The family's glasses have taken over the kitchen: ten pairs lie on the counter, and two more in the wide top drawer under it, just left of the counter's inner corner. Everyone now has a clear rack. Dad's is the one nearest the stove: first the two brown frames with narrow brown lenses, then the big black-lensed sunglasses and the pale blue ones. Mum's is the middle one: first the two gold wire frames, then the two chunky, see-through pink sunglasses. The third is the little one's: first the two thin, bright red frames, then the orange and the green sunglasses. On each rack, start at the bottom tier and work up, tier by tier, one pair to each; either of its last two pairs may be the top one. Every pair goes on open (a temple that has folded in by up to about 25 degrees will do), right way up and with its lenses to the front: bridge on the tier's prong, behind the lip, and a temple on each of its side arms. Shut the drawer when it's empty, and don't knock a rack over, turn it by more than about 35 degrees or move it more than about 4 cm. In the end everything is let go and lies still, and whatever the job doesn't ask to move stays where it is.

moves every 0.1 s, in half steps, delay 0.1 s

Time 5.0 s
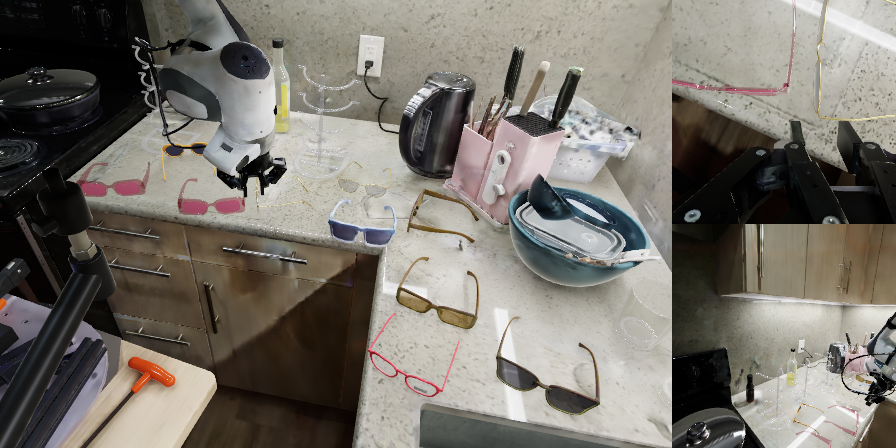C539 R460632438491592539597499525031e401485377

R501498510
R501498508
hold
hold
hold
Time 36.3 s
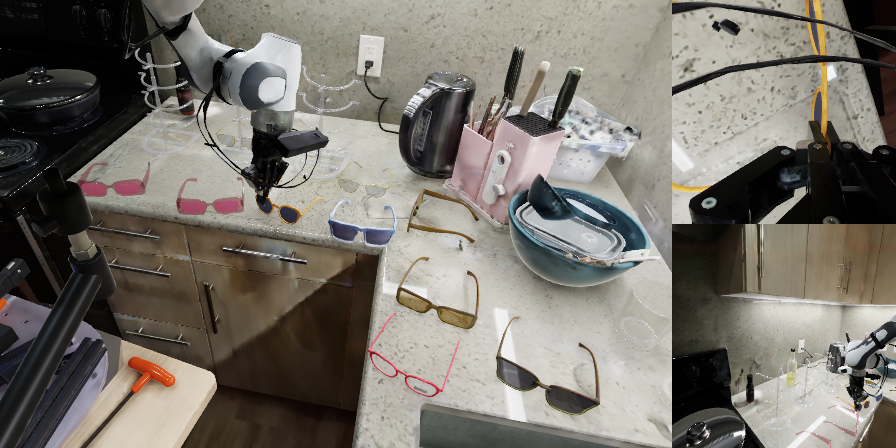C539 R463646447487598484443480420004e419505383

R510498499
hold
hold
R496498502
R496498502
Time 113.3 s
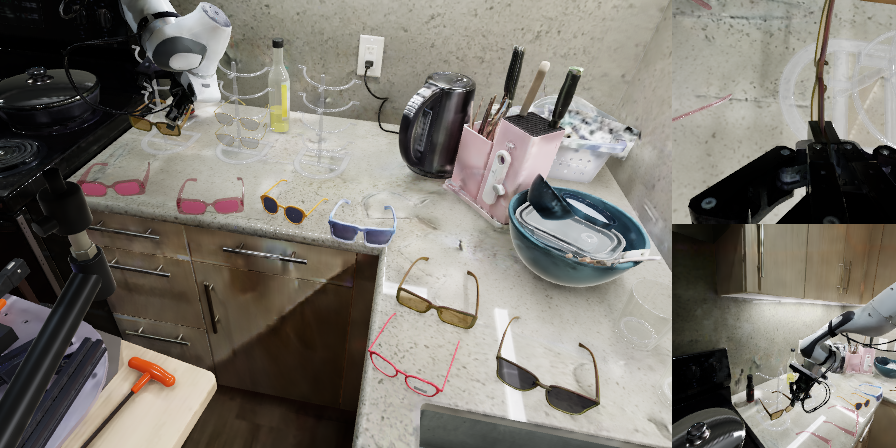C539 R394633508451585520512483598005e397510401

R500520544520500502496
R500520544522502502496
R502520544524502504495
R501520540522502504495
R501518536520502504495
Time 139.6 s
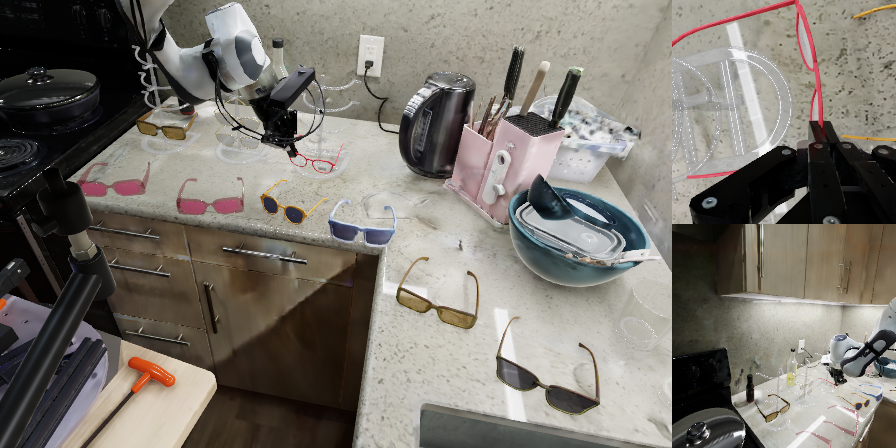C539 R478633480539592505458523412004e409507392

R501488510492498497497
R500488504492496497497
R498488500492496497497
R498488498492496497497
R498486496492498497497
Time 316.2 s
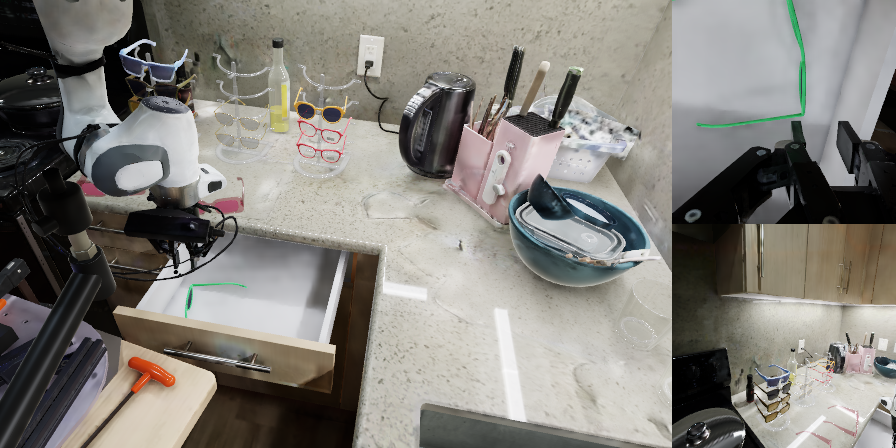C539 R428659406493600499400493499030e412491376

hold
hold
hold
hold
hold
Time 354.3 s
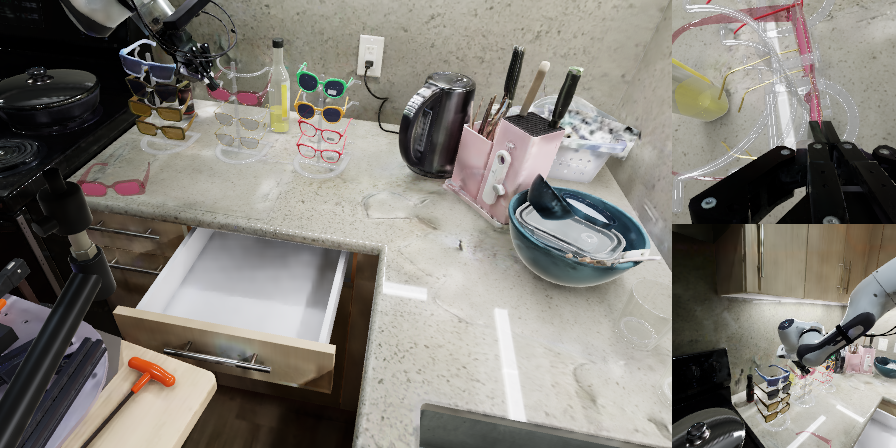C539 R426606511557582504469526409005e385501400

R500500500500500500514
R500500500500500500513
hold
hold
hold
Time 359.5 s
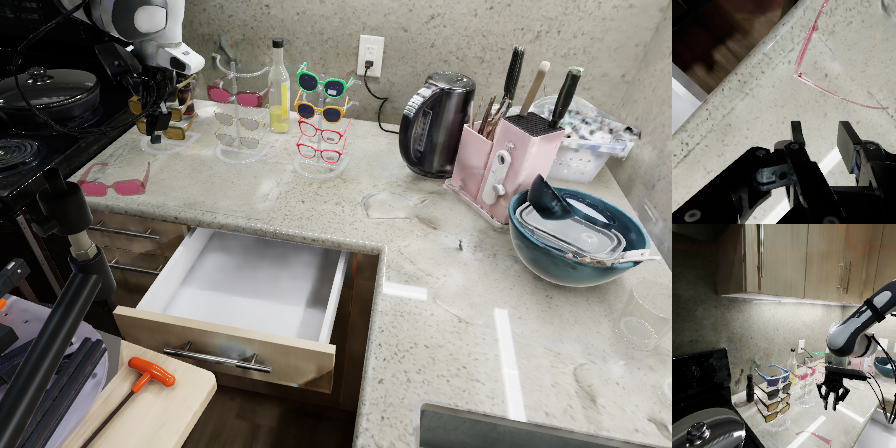C539 R400619464476597494446492584031e390481379

R464508469482546525500
R464514469480544524500
R464520477484534521500
R463524485487524517500
R465526491491516515500
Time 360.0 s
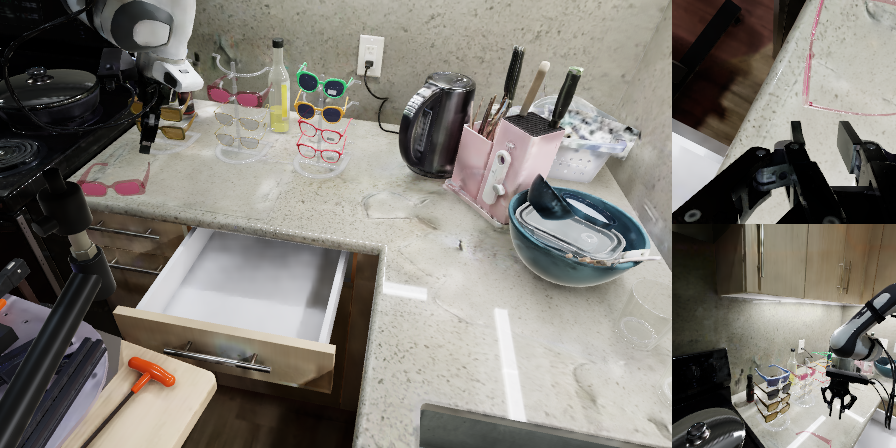C539 R396622458465593493471496596031e391481378

R468524497493512513500
R472520504497508512500
R473520508497506510500
R475518510499504508500
R475520512499504508500
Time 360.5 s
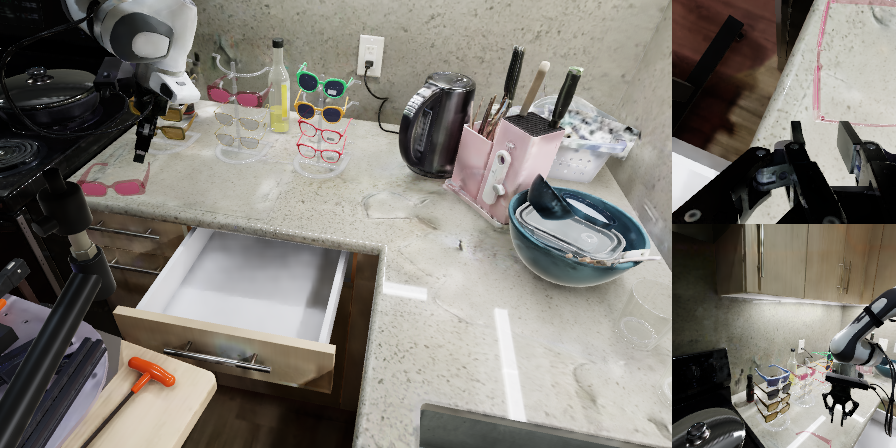C539 R394626455462592491476500597031e392482380

R473520514501504508500
R475518516501504508500
R477512516504504506500
R479508516504502506500
R481504516504502506500
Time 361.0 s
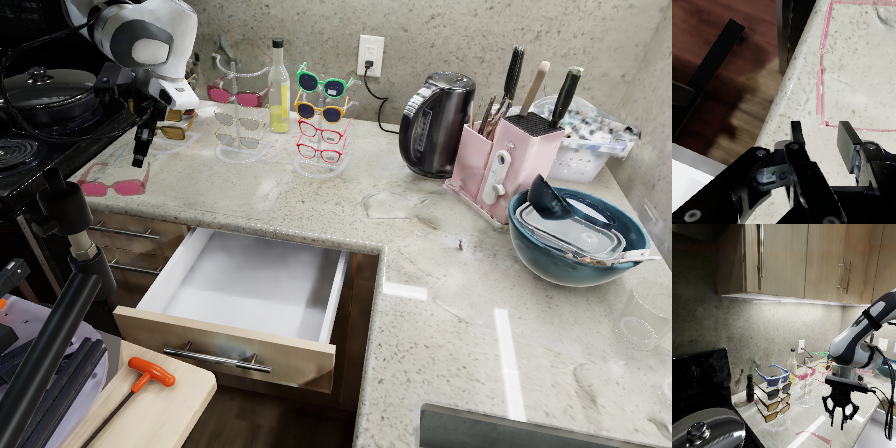C539 R393628454461592491477500597031e393483381

R481504516502502506500
R481504516502502506500
R485504515502502506500
R491504513
R497502512
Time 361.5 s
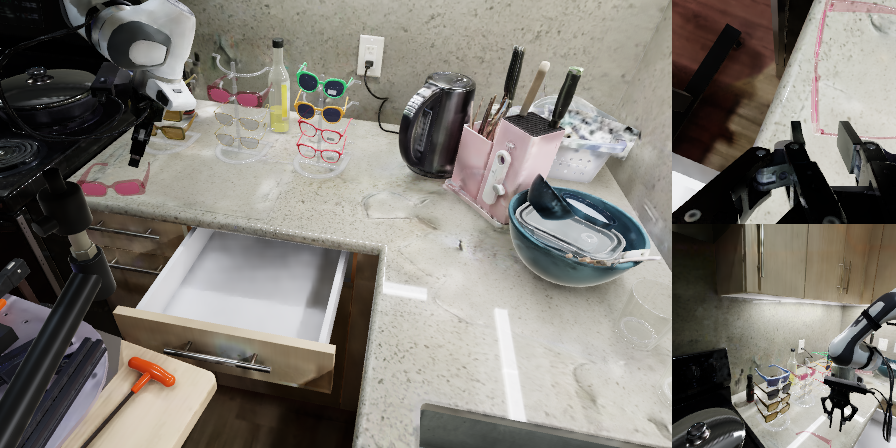C539 R390629455459591491478500598031e393484381

R501502508
R504500504
hold
hold
R500498496
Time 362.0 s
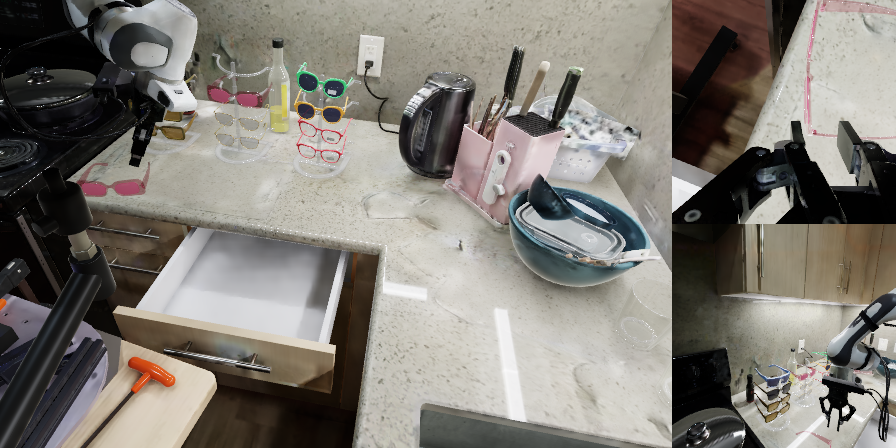C539 R390629457458591492479499598031e393485382

R500498496
R500498496
R500498496
R500498496
R500498496
R500498496
R498498496
R498498496
R498498496
R498498498
hold
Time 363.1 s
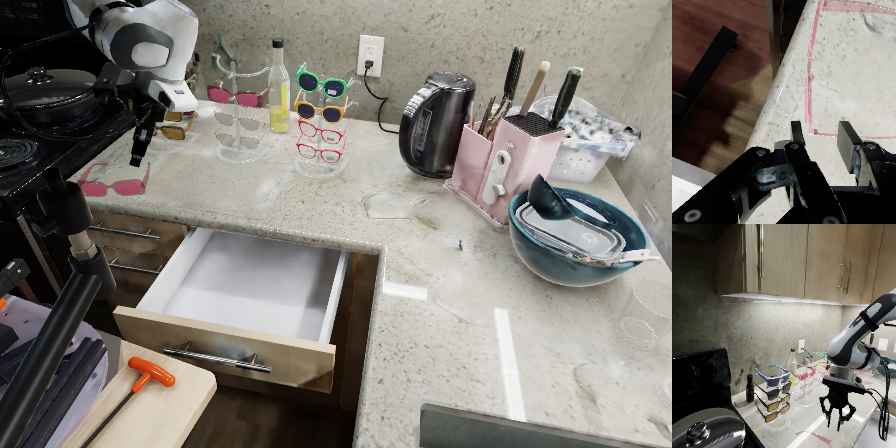C539 R390629457458590492478499598031e394485382

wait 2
R492524499
R484544501
R482550501
R480558504
R481558509
R483552511504500496500
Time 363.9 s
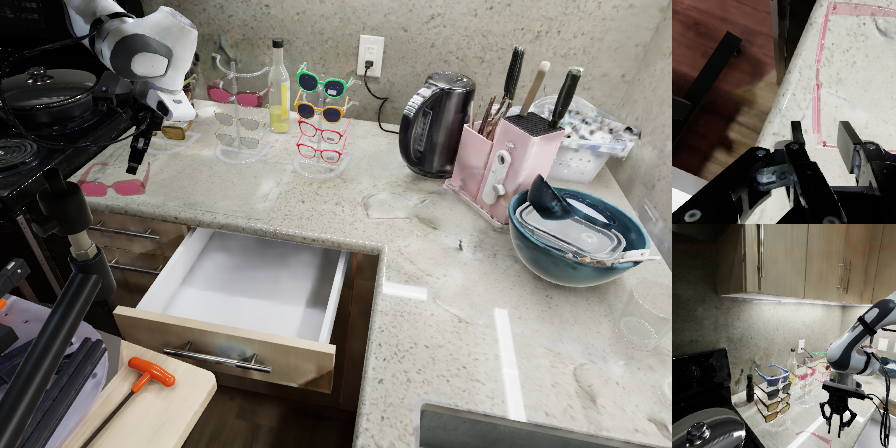C539 R388634455457590490478500598031e395487384

R485546511504500494500
R489536513504500494500
R491532513504500494500
R493528513504500496500
R493528511504502496500
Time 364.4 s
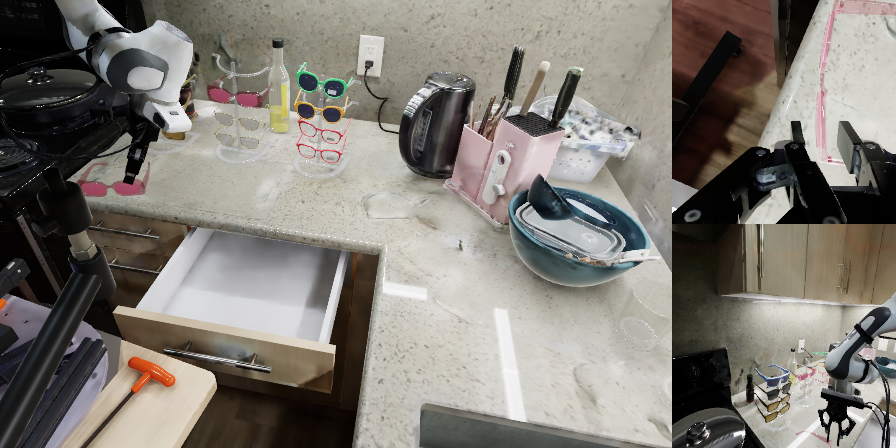C539 R385640455457590489477500597031e395490387

R495530512504502496500
R493532513504502494500
R495528514504502494500
R497522514504500494500
R499516514504500496500
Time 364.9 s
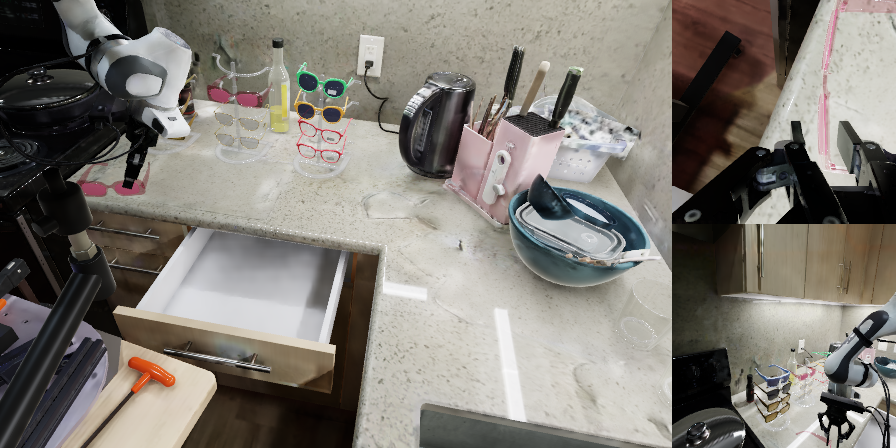C539 R384643454457590490477500597031e396492389

R501512514504502496500
R501512514504502496470
R501512514504502496470
R499512512504500496473
R499510508502500498484
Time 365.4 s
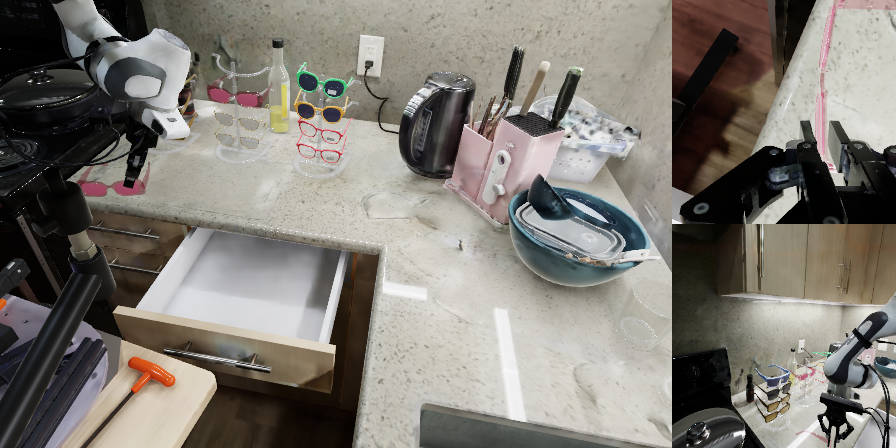C539 R384643455458590491478499597012e396492389

R500506506502500498494
R500506502
R500506500
R502504500
R502504498
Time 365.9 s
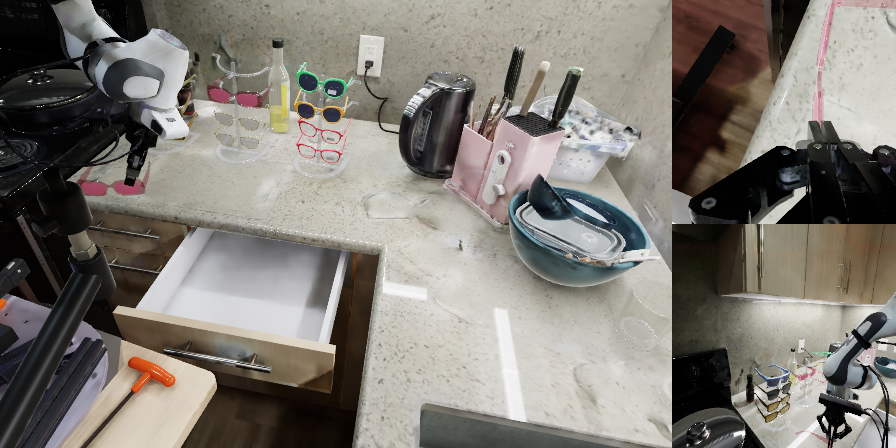C539 R384644456458591492478498597005e395492389

R502504498
R502504498
R502504498
R502504498
R502504498
R502504498
R502504498
R502504498
R502504498
R502504498
R500504498
R500488498
R502470498
R502442498
R504414498
R514386497502502500496
R521364492502504502496
R545358488504510502496
R568360483506512502496
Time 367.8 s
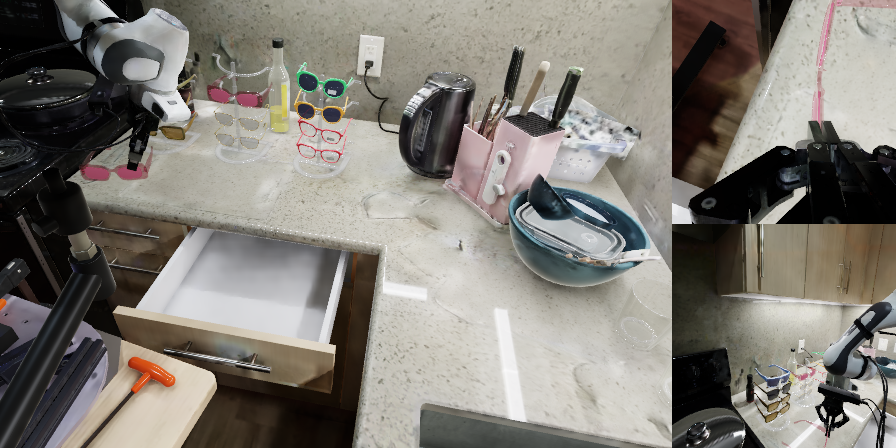C539 R386633461459591496479494598005e393487385

R590370481510516503496
R604378480512516505496
R608384481514516505496
R608386485515516507496
R605386490515516507496
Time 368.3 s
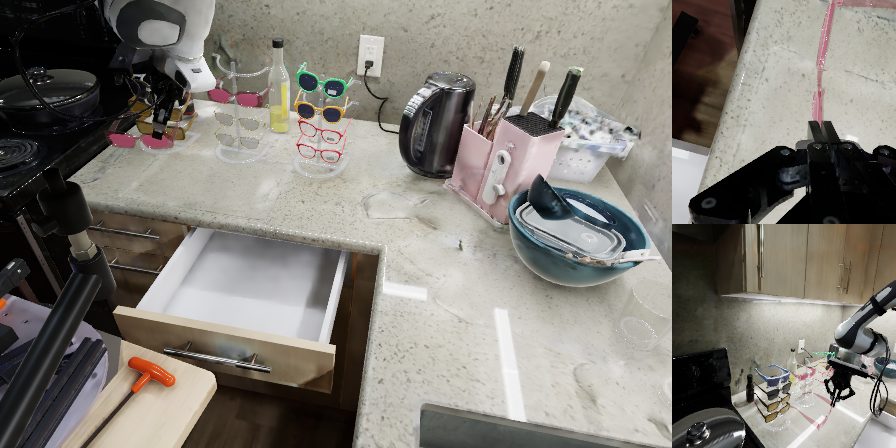C539 R405615463460591510490484598005e393479374

R602386498517516509496
R602386502517516509496
R602386504517516511496
R596392510517514511496
R591398515515512511496
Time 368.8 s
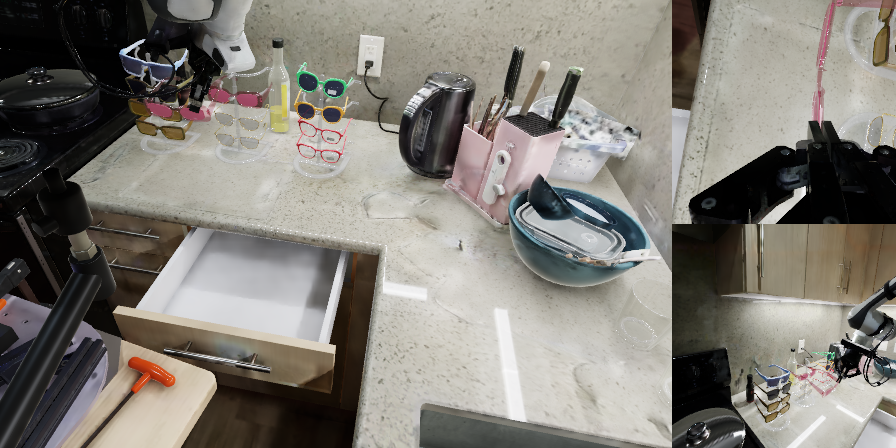C539 R427599466460588527503472596005e396476367

R566418521511508509496
R542438524507504509496
R522456524503500508496
R512470521501498510496
R507478513499498510496
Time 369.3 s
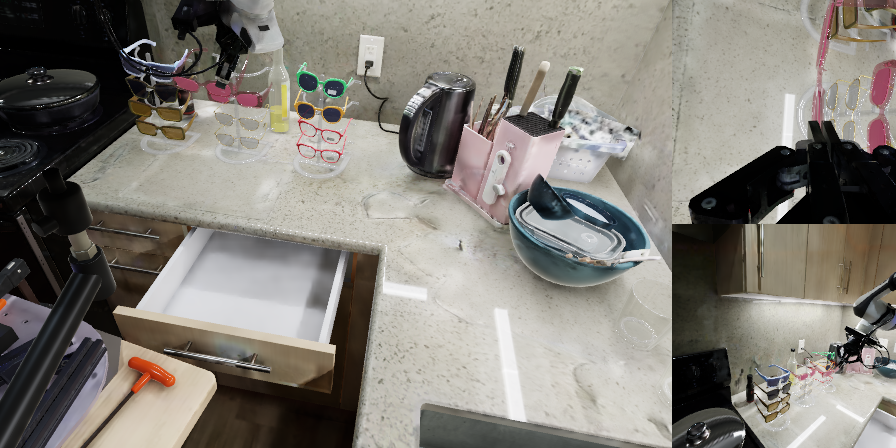C539 R440588472461585536509464593005e398476366

R505482510497498508496
R503482508497500508496
R501480510497500508496
R499480510495500508496
R497478512495500508496
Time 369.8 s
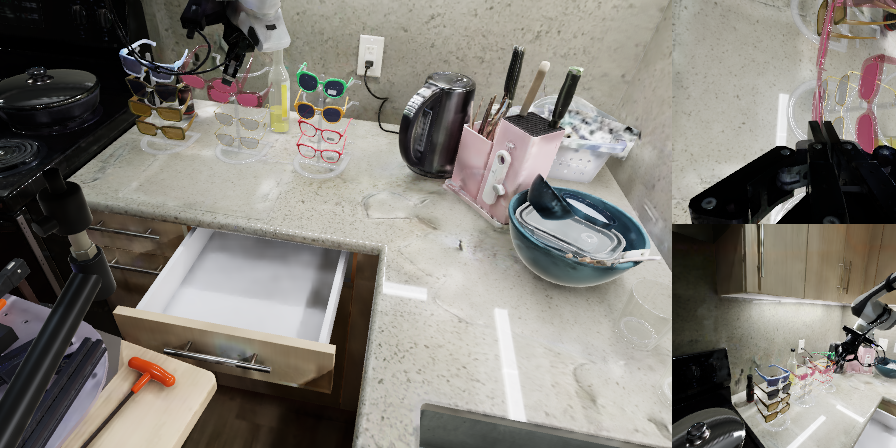C539 R442588475461584538509463592005e400478368

R495480508495500508496
R494480502495498508496
R494482496495498508496
R493482493493500507496
R493482491493500507496
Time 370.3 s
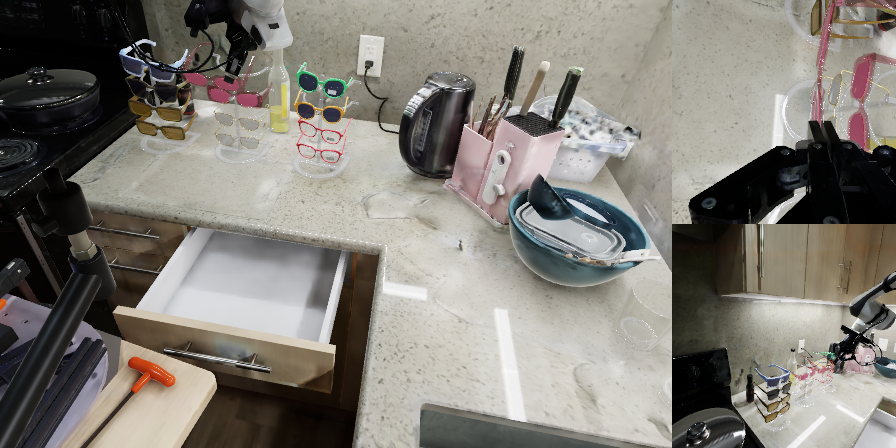C539 R443587478460583538509462592005e401479369

R493480489494500505496
R495482490496498504496
R499488488
R499494488
R501496488
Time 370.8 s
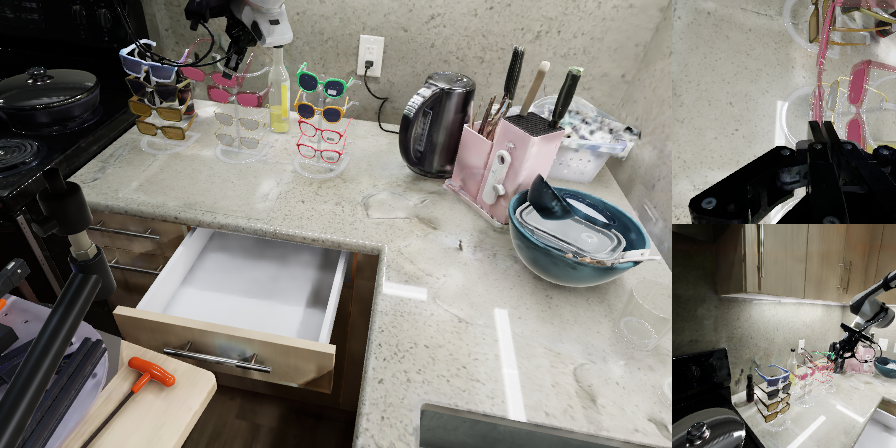C539 R442585478458583537510464593005e401479369

R499498490
R498496494
R498498496
R498498496
R496500496
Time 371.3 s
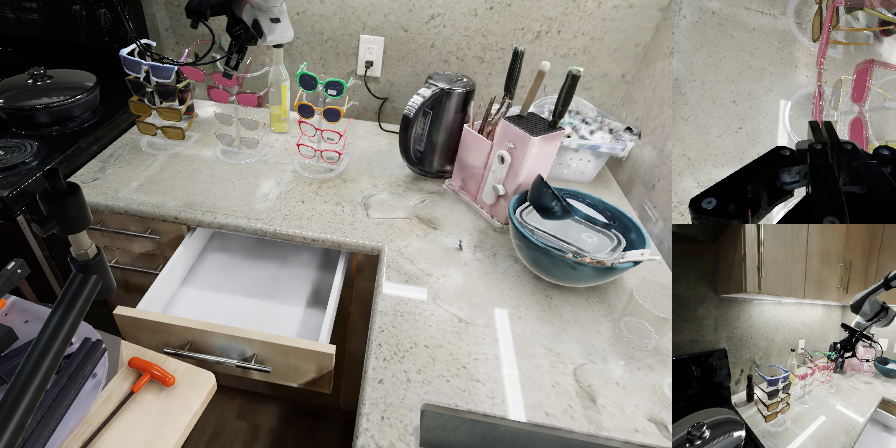C539 R442585477458583536509465593005e401479369

R496502496
R496502496
R498502498
hold
hold
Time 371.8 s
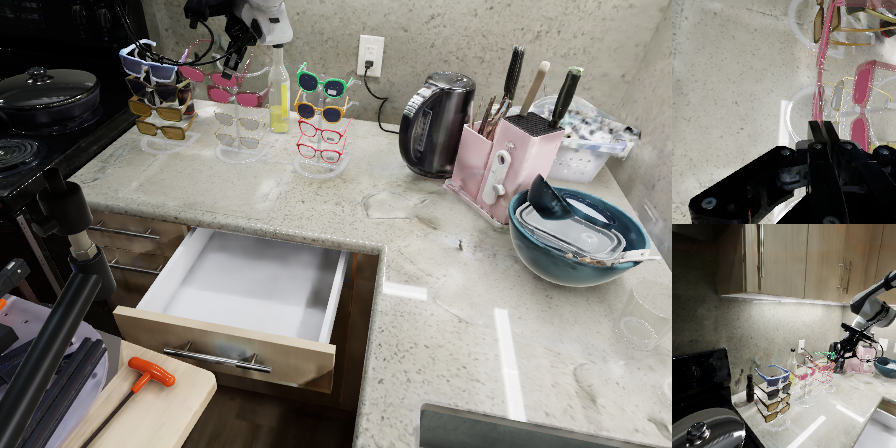C539 R442585477458583536509465593005e401479369

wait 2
R502500520
R505500541
R507500565
R511502585
R516508598
R520514602
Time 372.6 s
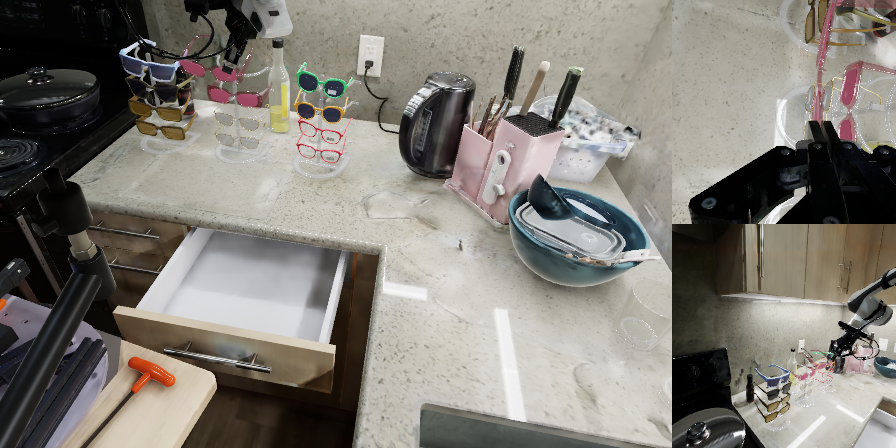C539 R442583482459584536509464593005e402480370

R522518598
R523518590
R523516582
R522516576
R518516570
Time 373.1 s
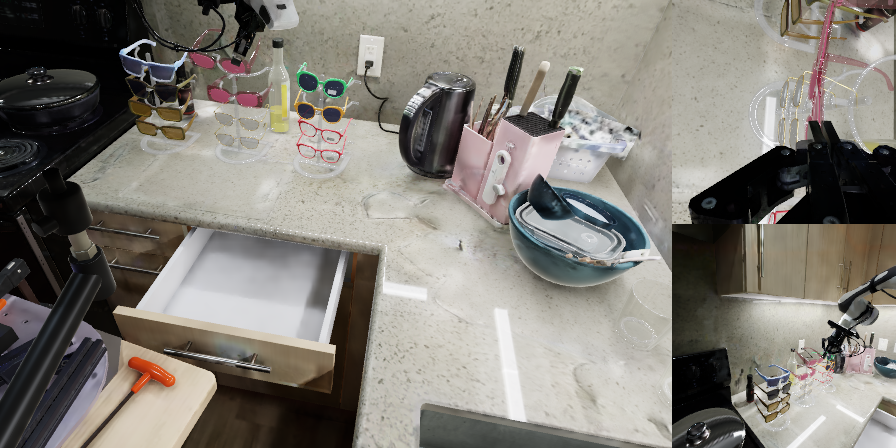C539 R444583494459584537509464593005e406488378

R517518566
R515518561
R513520557
R512518551
R510518545
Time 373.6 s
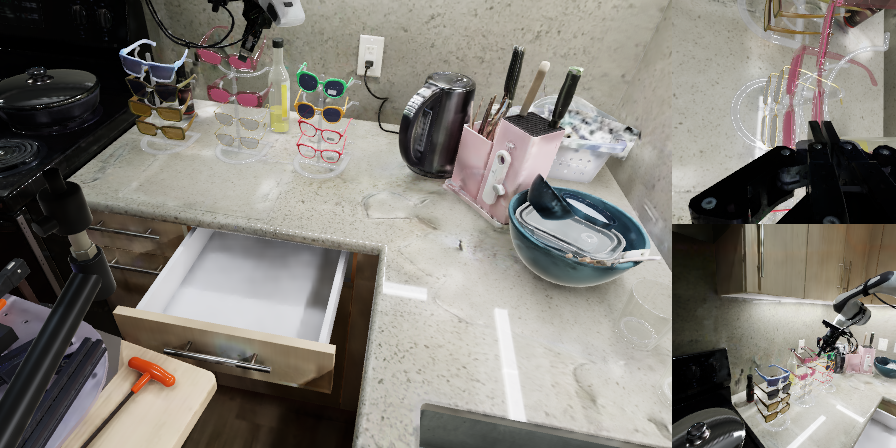C539 R446584502459583537510464593005e408494382

R507516535
R506516527
R504526520
R503534518
R503536516
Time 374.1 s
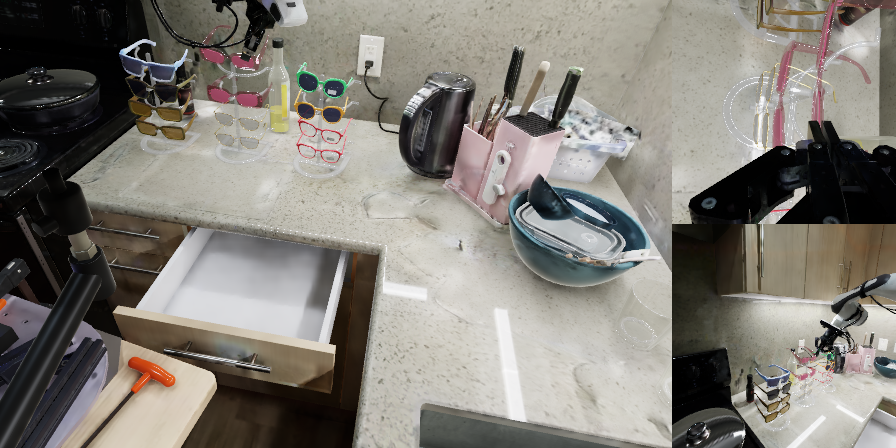C539 R447584505458583537510464593005e409497385

R503538518
R505536518
R505536518
R506536521
R506534521
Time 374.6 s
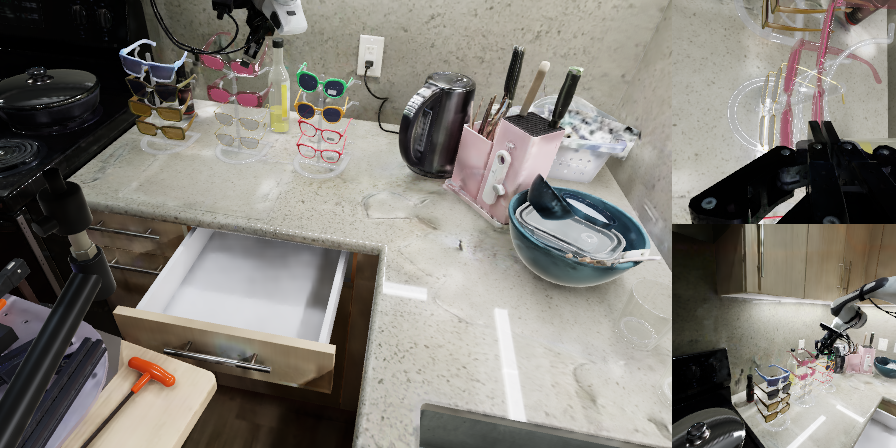C539 R446588504457583536510465593005e410498385

R506534523
R508530523
R508526523
R510522525
R510518525
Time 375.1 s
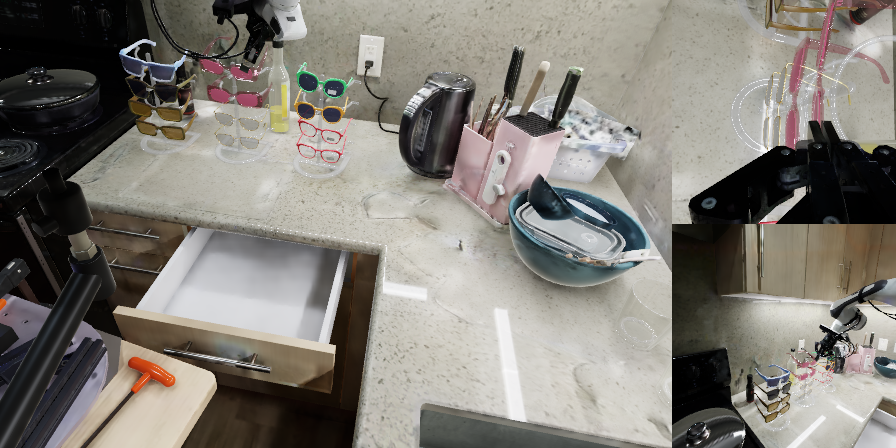C539 R446591504457583535511466594005e411500386

R510518525
R508518523
R508520521
R507516515
R505508508
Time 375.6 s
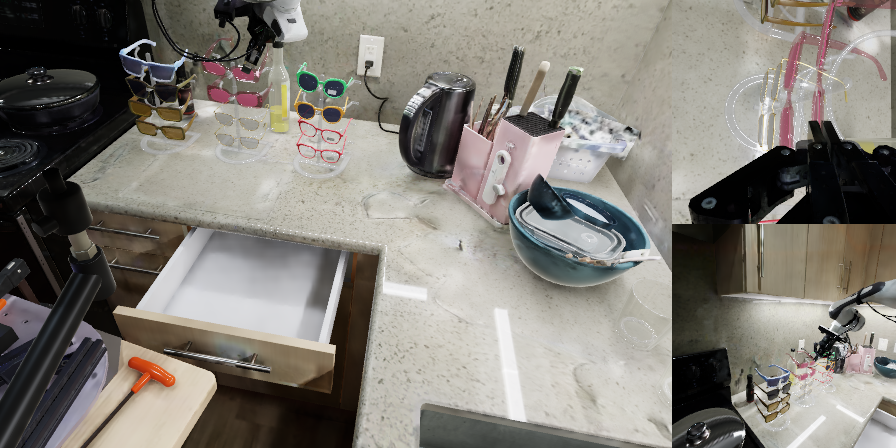C539 R447592506458583536510465593005e411501387

R504500502
R502494500
R500494496
R496496496
R496498496
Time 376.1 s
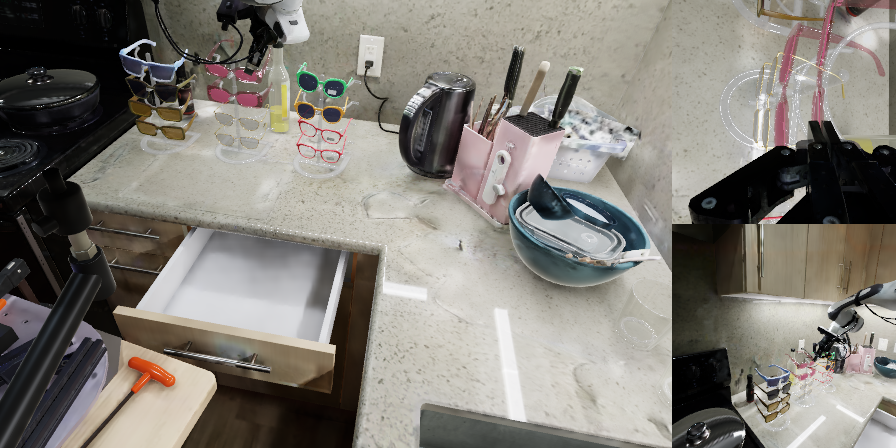C539 R448593508458583536509464593005e411503388

R494498496
R494498496
R494498496
R494498496
R496498496
R496498496
R496498496
R496498496
R496498496
R496498496
R496496496
R496496496
R498496498
R498496498
hold
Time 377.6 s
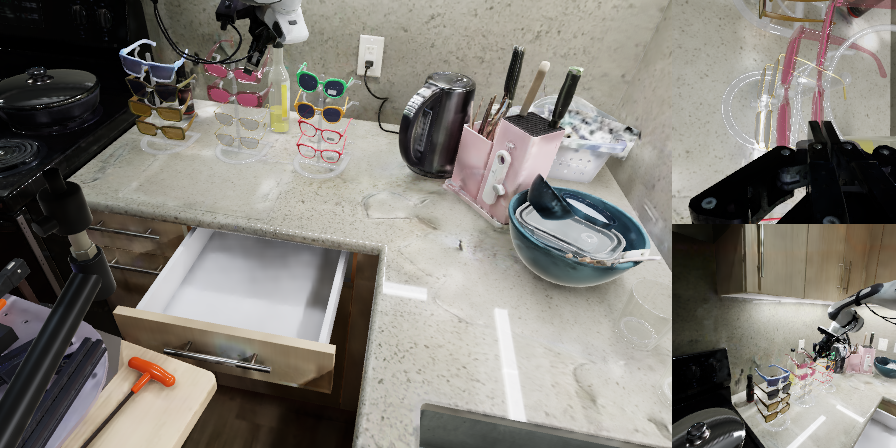C539 R447593507458584536509465593005e411502388

hold
hold
hold
R502500500500500502519
R502500500500500502519
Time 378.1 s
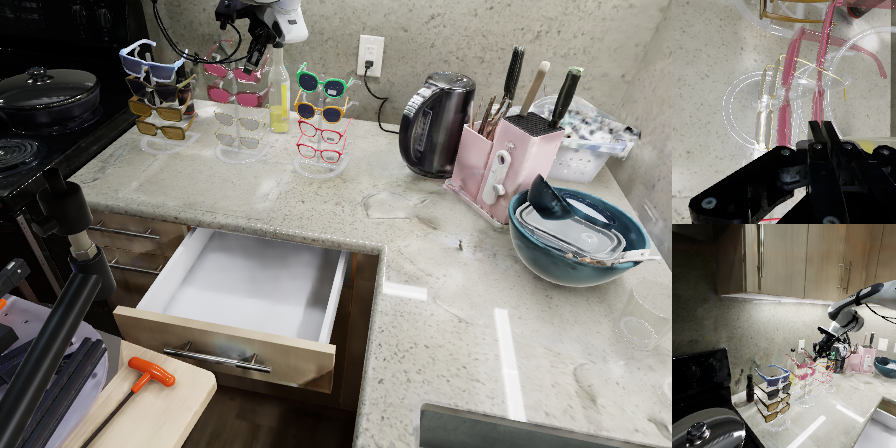C539 R447593507458584536509465593005e411502388

R502500500500500502518
R502500502500500502508
hold
R502500504
R502500506
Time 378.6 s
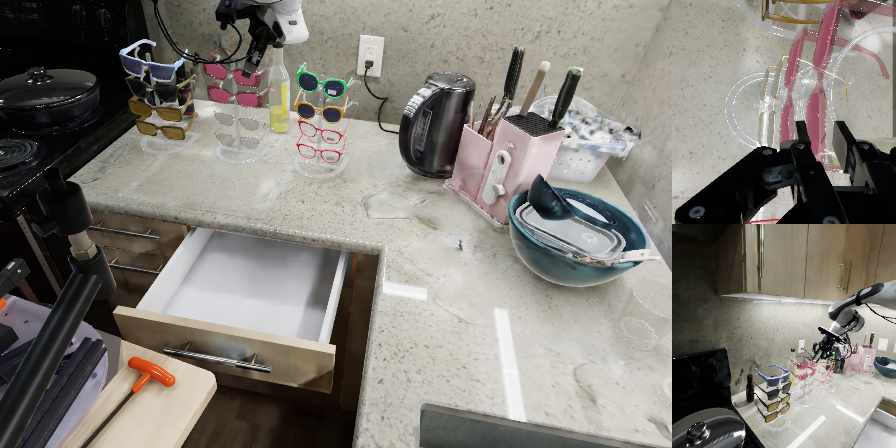C539 R447593506458583535509465593024e411502388

R502500506
R502500506
R502502504
R502504504
R506494500
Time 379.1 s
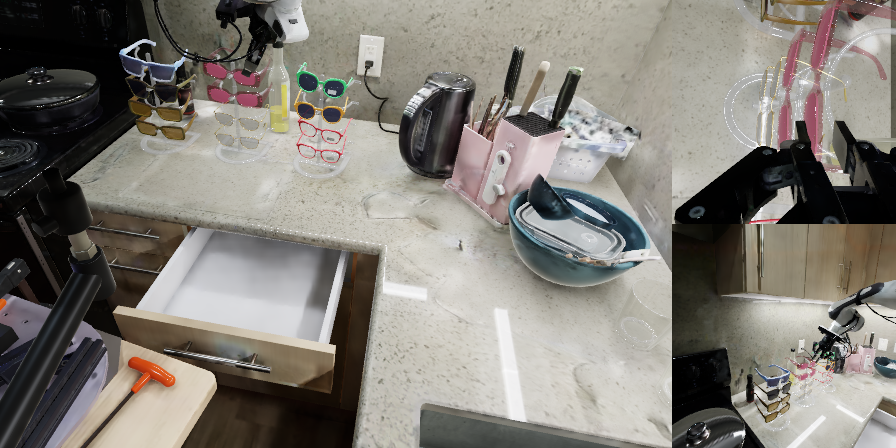C539 R447592507457583535509465593024e411502387

R512484497
R517472483
R521462470
R518462455
R510464447
R501470444
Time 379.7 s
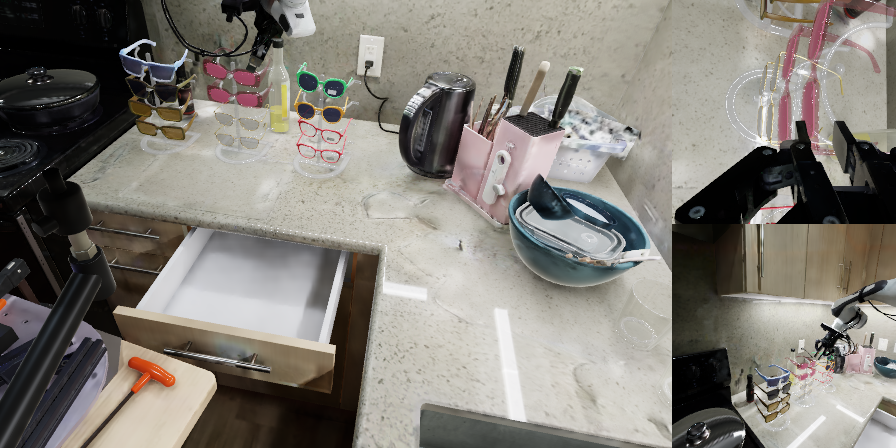C539 R451588504457583536510465593024e412501386

R492476445
R488484455
R487488459
R489490461
R489492461
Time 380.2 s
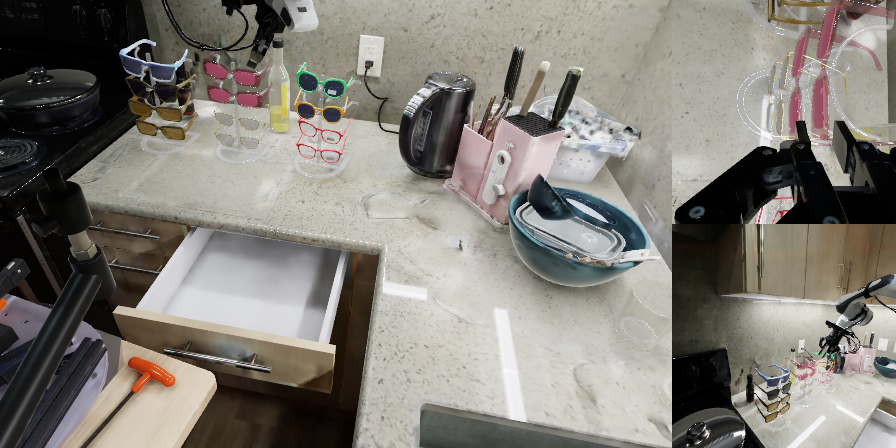C539 R452584499457583536511465593024e411496382

R491492461
R493490459
R493490461
R493492467
R492494473
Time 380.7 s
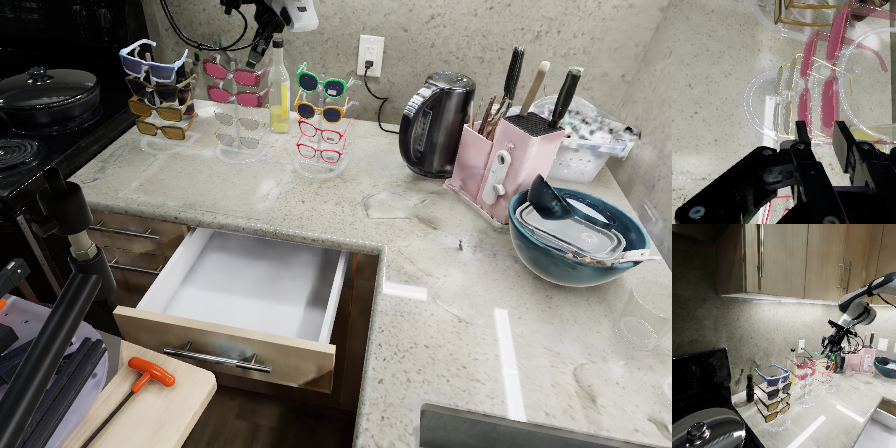C539 R452583496457583536511465593024e411494381

R490496477
R492498479
R491498481
R493498481
R495496484
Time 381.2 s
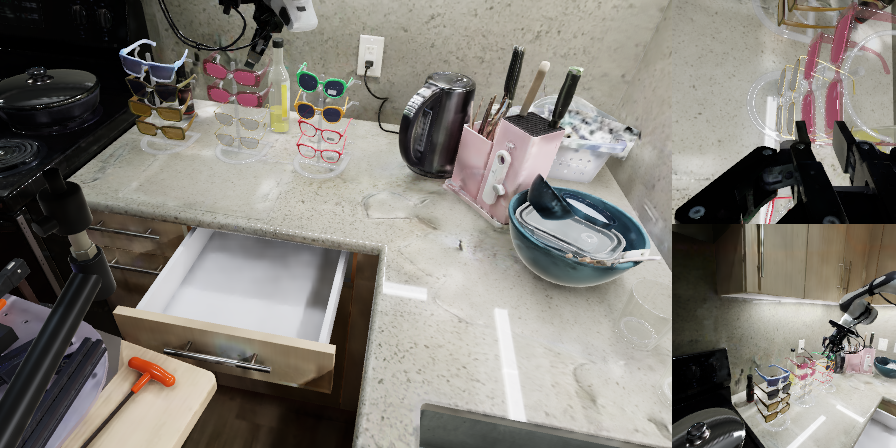C539 R451583494456583535510465593024e410493380

R497498488
R500500494
R502504500
R504506504
R504504506
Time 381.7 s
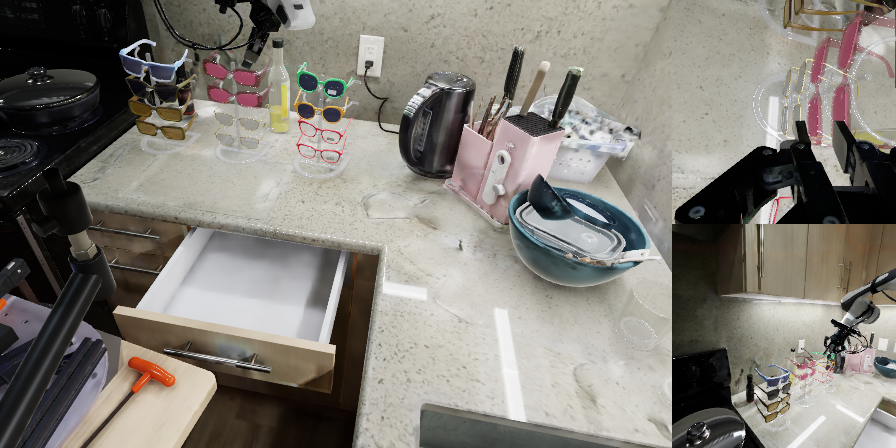C539 R450582492457583535509465593024e409490378

R504502506
R502502506
R502500506
R502502506
R502502506
R502502506
R502502506
R502502506
R502502506
R502502506
R502502504
R502502504
hold
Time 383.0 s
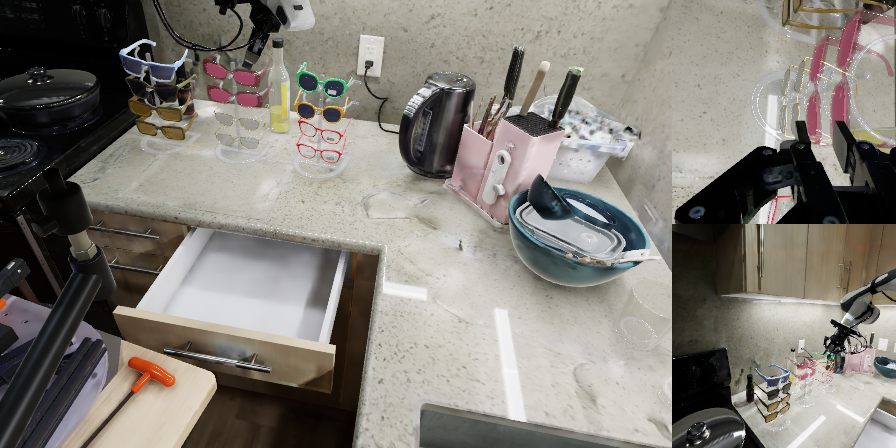C539 R451583492457583536509465593024e409490378

R506506495e502502500
R520520478e506502496
R540544451e515504493
R565572417500498500500e523508486
R582600378e534510479
